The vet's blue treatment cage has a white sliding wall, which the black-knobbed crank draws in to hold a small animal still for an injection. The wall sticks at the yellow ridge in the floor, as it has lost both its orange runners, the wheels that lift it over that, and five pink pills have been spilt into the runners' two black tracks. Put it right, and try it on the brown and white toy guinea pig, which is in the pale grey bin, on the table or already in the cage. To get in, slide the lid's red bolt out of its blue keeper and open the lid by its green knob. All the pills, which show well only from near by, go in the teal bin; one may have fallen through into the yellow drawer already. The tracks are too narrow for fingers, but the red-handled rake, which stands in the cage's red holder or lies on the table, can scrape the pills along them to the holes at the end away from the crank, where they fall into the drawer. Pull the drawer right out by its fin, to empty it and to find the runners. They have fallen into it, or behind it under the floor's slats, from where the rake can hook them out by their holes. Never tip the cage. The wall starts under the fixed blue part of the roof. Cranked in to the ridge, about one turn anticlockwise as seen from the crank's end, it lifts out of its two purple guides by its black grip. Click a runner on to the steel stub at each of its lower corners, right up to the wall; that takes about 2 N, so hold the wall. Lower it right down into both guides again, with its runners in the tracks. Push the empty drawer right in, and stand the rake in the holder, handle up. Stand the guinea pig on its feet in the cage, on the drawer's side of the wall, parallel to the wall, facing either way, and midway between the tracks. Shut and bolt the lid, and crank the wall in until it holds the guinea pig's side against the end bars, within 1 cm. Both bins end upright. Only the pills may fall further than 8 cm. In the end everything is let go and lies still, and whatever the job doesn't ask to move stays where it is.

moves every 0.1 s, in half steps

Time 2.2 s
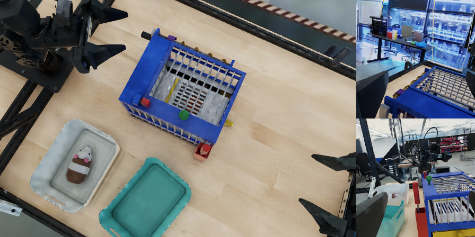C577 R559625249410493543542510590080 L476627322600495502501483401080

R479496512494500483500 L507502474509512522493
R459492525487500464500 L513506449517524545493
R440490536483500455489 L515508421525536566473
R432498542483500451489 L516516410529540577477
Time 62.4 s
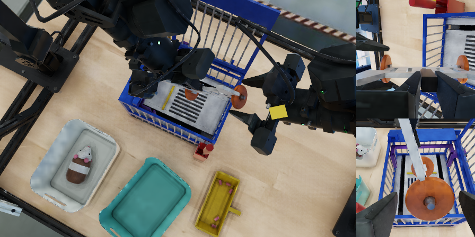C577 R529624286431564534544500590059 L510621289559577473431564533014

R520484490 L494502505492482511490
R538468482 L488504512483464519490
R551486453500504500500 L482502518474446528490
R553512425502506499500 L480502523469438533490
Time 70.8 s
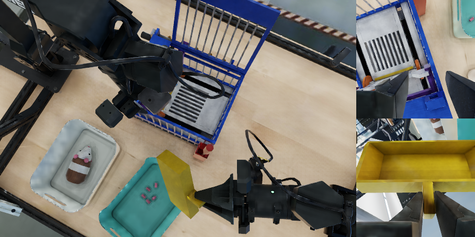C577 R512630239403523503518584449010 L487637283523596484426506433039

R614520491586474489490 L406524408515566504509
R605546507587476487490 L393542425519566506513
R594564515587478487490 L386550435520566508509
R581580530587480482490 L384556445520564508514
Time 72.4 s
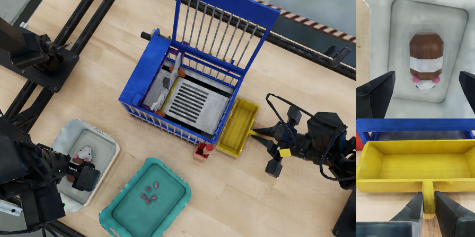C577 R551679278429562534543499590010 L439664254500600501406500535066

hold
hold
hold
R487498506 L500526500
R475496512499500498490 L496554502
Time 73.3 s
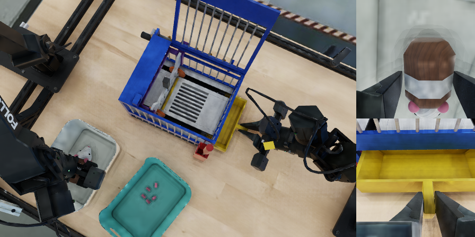C577 R542678282430562534543499590010 L439677255500600500406500535048

R453498523 L502500499500500500484
R460500519 L500500500500500500489
R469500513 L500500500500500500489
R477500511 L500500500501500502489
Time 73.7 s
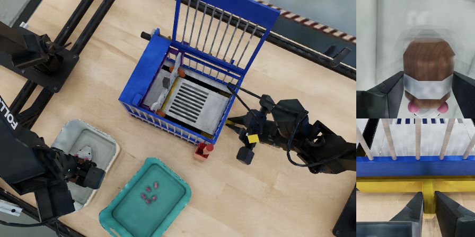C577 R534679285430562534543499590010 L439677255500600501406500535046

R487500506500500500518 L501470502
R496500502500500500518 L500440500
R500500500500500500515 L503412501
L506404504
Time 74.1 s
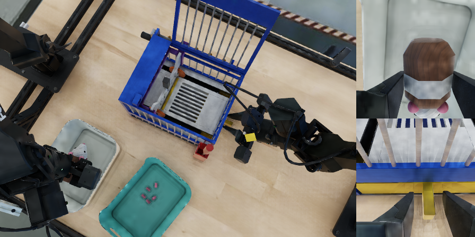C577 R533678286430562534543499590027 L439665255500600501406499534046

L543398515498504496490
L575400526497508495490
L602408531497508493490
L609418527498508492490
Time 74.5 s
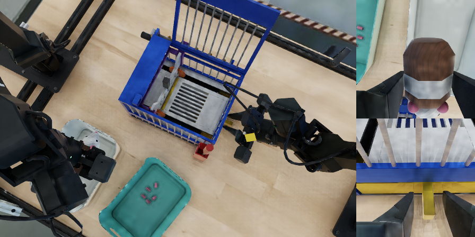C577 R533678286430562534543499590027 L455645260503600499408503538046

L617434534498504492490
L619442540498504492490
L621454552498502492490
L618460560497502490490
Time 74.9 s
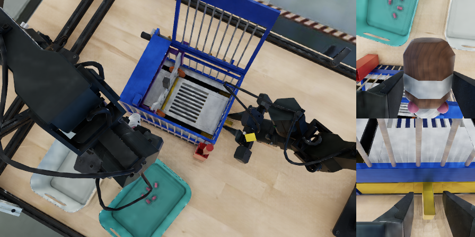C577 R533678286430562534543499590027 L479634269508600497409509540046

L614474574498502492490
L610482580499502494490
L605504584
L604522585501502502490
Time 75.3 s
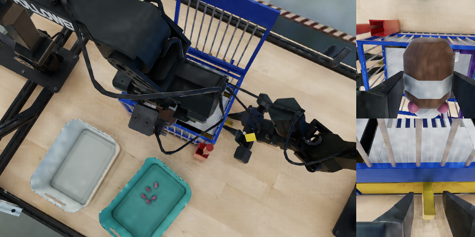C577 R533678286430562534543499590027 L501633285511599497409511541046

L588564562504504513490
L575596539508504521490
L540600514506502517490
L515586504502502508490
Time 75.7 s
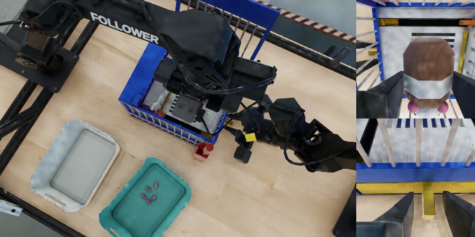C577 R533678286430562534543499590027 L512650293500600501409500542046

L504546498
L502516499
hold
hold
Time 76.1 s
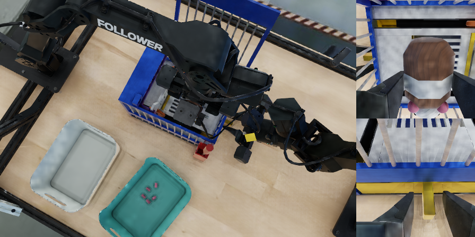C577 R533679286430562534543499590027 L512655292499600501410499543046

hold
hold
R520482490 L502522499501500497490
R542464482 L502544499
R555440513477506522500 L499552498501500497490
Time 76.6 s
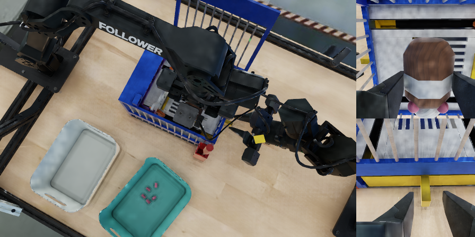C577 R537675284430563534543500590027 L513659292501600500410500543046

R558422547457514543500 L502546499
R554410574446516558505 L500526500
R547408579444514558505 L502508499
R539404585445510556505 L500502500500500500514
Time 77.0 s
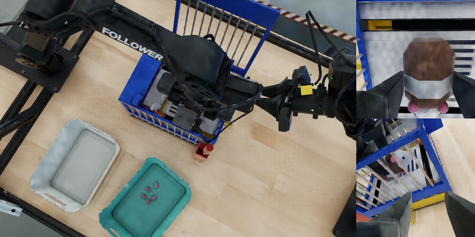C577 R549656300412541524544550574031 L513664292501600501410501543047

R535404585445508551500 L500500500499500498514
R520402586445504547505 L500500500500500500511
R508402585445500542500
R484398577446494535505
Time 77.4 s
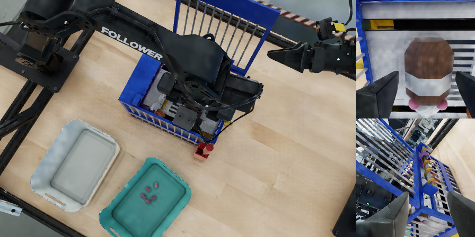C577 R551637318403519516524586546037 L513664292502600500410502543058

R471394572446492531500
R449390556448488525500
R440390545448486521500
R444408527459488516500
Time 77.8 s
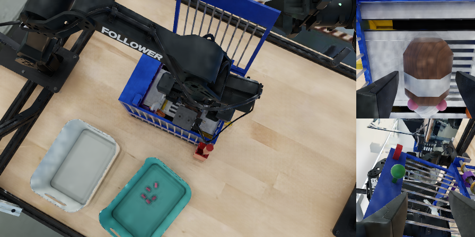C577 R541616329400505505506599513039 L513664292502600501410501543058

R456426515469488510500
R477462507485494505500
R492486502
hold
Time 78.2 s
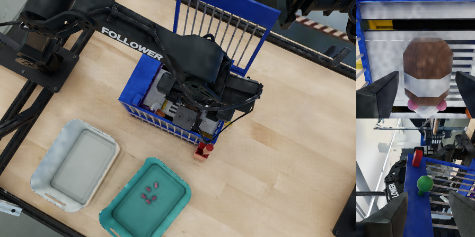C577 R537609330400502500502600503039 L513664292502600501410501543058

hold
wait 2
L500472500
L498444501
L498422501
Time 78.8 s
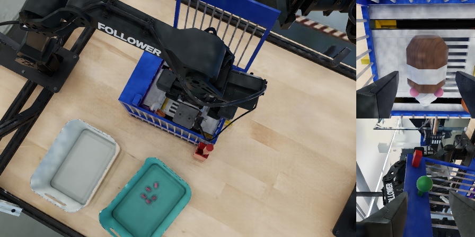C577 R537609330400502500502600502039 L513657292502600501410501543058

L498418501
L487418500494484496500
L474418497491468495500
L454432493480440492493
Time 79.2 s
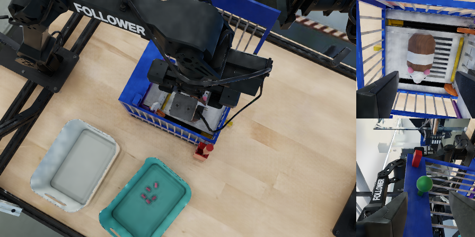C577 R537609330400502500502600502039 L509641292505600497404505528058

L437446493472422489493
L431454491467414487486
L433454495467414487490
L431458496464416486485
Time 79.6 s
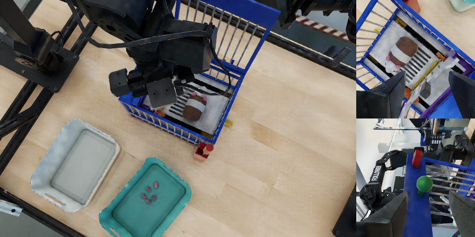C577 R537609331400502500502600502039 L495632291520597483406514468042

L430458498464416484490
L429462501460418486489
L430462503457418485493
L443468506462430485500
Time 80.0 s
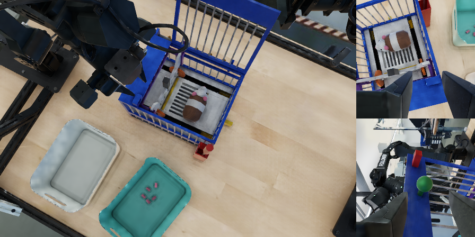C577 R537609331400502500502600502039 L482624291543587477441507420029

L453474507465444488500
L474488506481470494500
L491496500495490498500
hold
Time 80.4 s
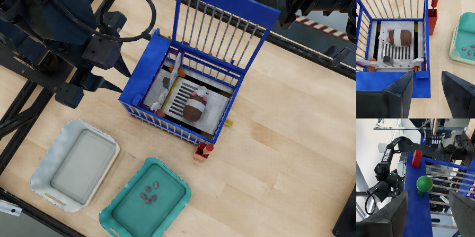C577 R537609331400502500502600502039 L477622291551583476458500409029

hold
hold
hold
R476498501500500500495
R451500499500500500495
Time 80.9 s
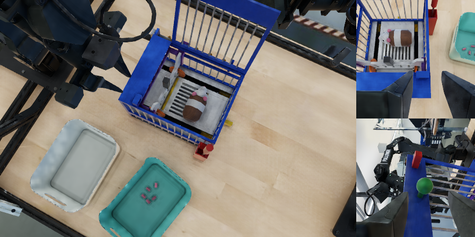C577 R534609331400502500502600503036 L477622291551583476457501410029

R442498499500500500493
R447498501
R471496501501500502482
R489498501500500500484
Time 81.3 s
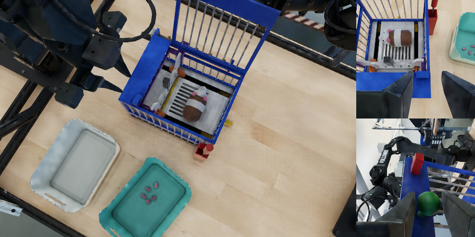C577 R525609330400502500502600503023 L477622291551583476457501410029

R501498502500500500491
R503498501498500501494
R490492476514494493494
R478484451531488485494
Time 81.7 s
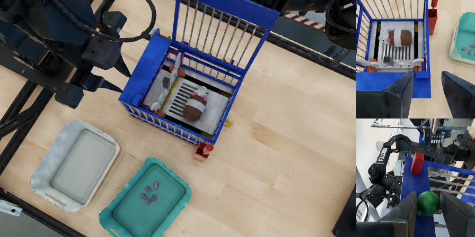C577 R524608328400505499505599509022 L477622291551583476457501410029

R468484429544484476504
R463490420548484475500
R460498413550484471500
R462512416547484468500
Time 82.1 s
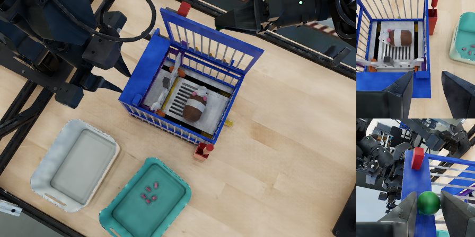C577 R517607312404526492520588543022 L477622291551583476457501410029

R462524418546484467500
R463534420545486465500
R465544428545488465500
R467552432544490463500
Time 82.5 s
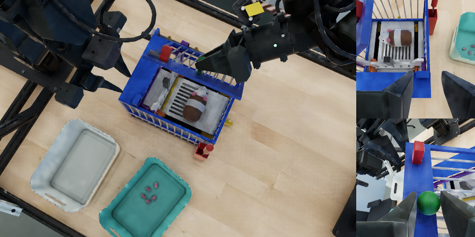C577 R510614296415552494533563570022 L477622291551583476457501410029

R470562439543492461500
R473570444543494461500
R477576453543494461500
R479580461543496459500
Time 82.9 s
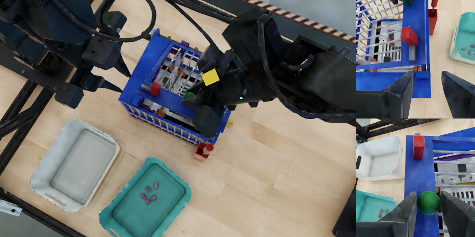C577 R505628285432573509541527587022 L477622291551583476457501410029

R485566474533498468500
R492556484525500474500
R496544491520500481500
R497544493520500481500
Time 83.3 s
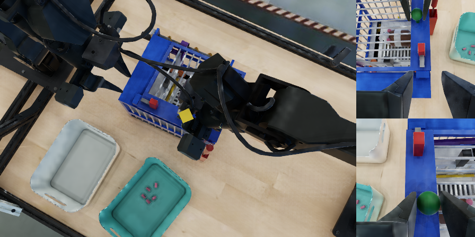C577 R504639282446581523543503590022 L477622291551583476457501410029

R498526496511500490514
R500508500503502496514
R500498500500500500510
hold
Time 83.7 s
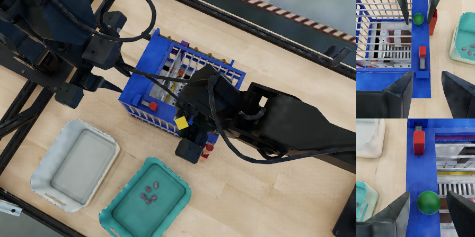C577 R503642281448582525542499591035 L477622291551583476457501410029

hold
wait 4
R513480494 L513522494
R525462488 L528544489
R536448483 L537556484
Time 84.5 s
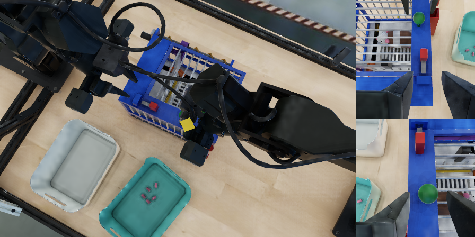C577 R507636280448582525542499591035 L480627290551583477458501409029

R542446482 L537556484
R560462473 L538556482499500498494
R572480465 L536558483499500498494
R581496461 L532550484499500498495
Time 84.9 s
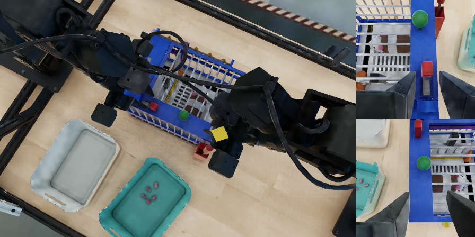C577 R519630274448582525543499591035 L488638286552582477458501409024

R584500462 L529546486
R576502463 L516526492498500501485
R567502468 L505508497498500501486
R536502483 L500500500500500500492
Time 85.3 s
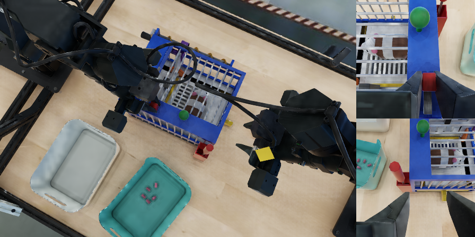C577 R533629268448582525543499590035 L490643285552582476457500410012

R511502495
L491500504
L482500509
L477500511500500500505
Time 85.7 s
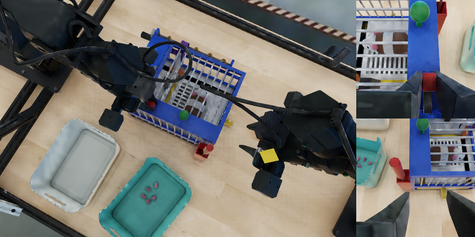C577 R534629267448582525542499591035 L488643286552582476457500410012

L477502511
L486500507500500500514
L495500503500500500513
L498500501500500500509
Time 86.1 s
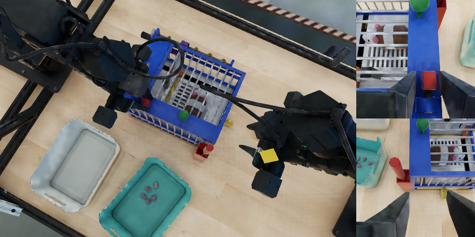C577 R534629267448582525542499591035 L486643287552582476457500410024

hold
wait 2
L485478510
L469456519
L465458561496502495500
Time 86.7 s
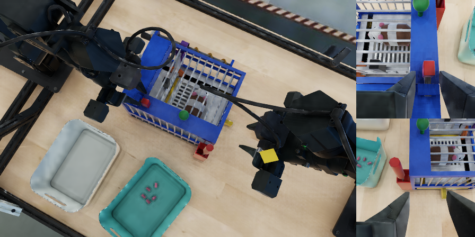C577 R534629267448582525542499591035 L482638291552582476458500409024

L467474601492504493500
L471494619493504490500
L474508621497502488500
L483528617497498486505
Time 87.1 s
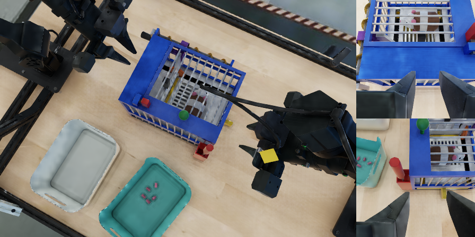C577 R534629267448582525542499591035 L477637314557577472457499410025

L489542614497496484505
L498562606494498483505
L505574598494500483500
L507568574495502485500
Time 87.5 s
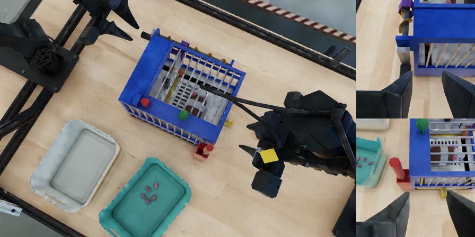C577 R534629267448582525542499591035 L476650334566569469458500409030

L508554558496502487500
L507528528497502493500
L502510508
hold
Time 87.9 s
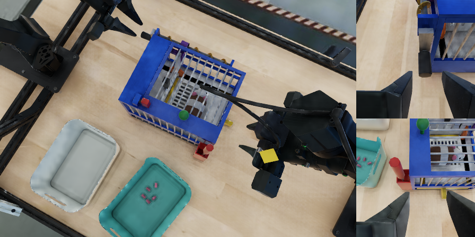C577 R534629267448582525542499591035 L477655340569565467457500410030

hold
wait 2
L514510493
L529524486
L532530484499500498495
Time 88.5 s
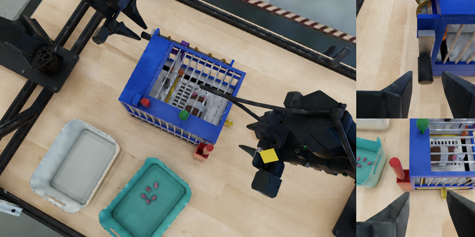C577 R534629267448582525542499591035 L481658338569565467457500410029

L530526488501500497495
L514514493500500500481
L505504497501498502483
L501500502500498500490
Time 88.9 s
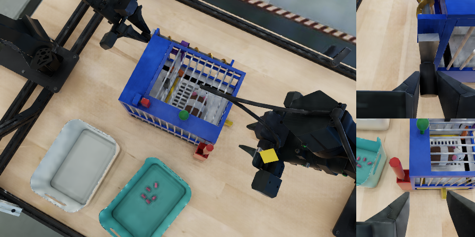C577 R534629267448582525542499591035 L483660336569564467457500410016

L499502503500500500494
L494502492500500500494
L490500480500500500494
L486486471
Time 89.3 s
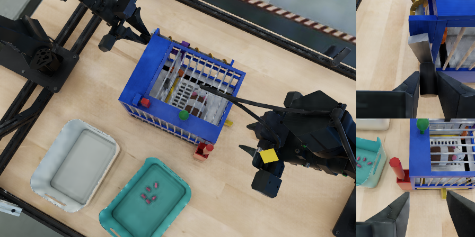C577 R534629267448582525542499591035 L482660334570564468457501410016

L483476464
L488460475
L492452488
L502448504
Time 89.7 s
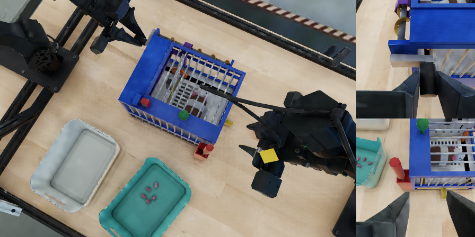C577 R534629267448582525542499591035 L480651330569564468457500409016

L509452518
L514466533
L518476542
L522496545
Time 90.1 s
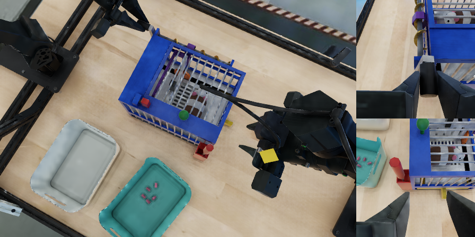C577 R534629267448582525542499591035 L484645337569564467457500410016

L523510547
L517530539
L513542531
L505550515
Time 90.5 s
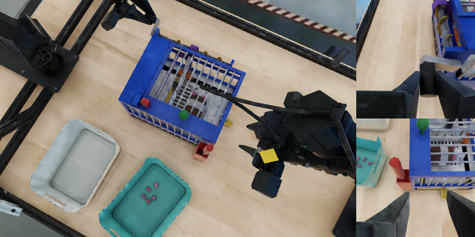C577 R534629267448582525542499591035 L487651343569564467457500410016

L499552498
L491546482
L485540469
L481522460
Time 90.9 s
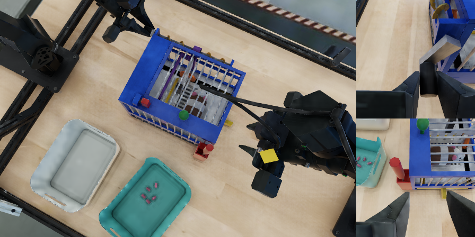C577 R534629267448582525542499591035 L485660339570564467457500410016

L477512453
L479490457
L481476460
L486460471
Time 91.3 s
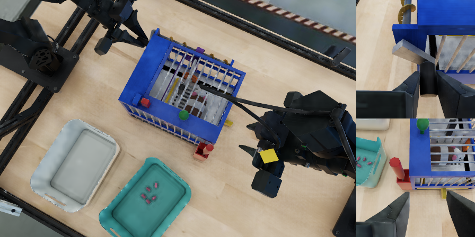C577 R534629267448582525542499591035 L481657331570564468458501409016

L490454485
L501450502
L508452516
L515462531
